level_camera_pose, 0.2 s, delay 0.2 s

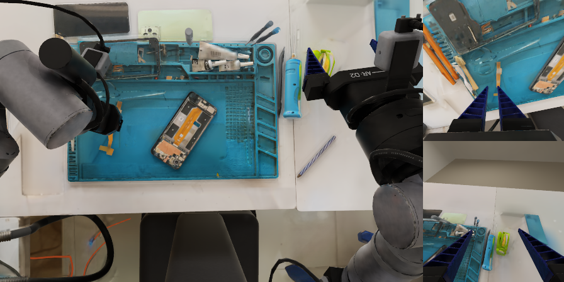R 239 489 150, -11 57 82, 99 -1 14, 103. L -187 655 44, 1 100 0, 96 -1 -28, 23. Camera 699, 6 100 0, 100 -6 0
R560622287489557582599499514103 L453664261501600500596499472023

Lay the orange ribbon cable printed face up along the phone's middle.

L453664261500600500596500472023
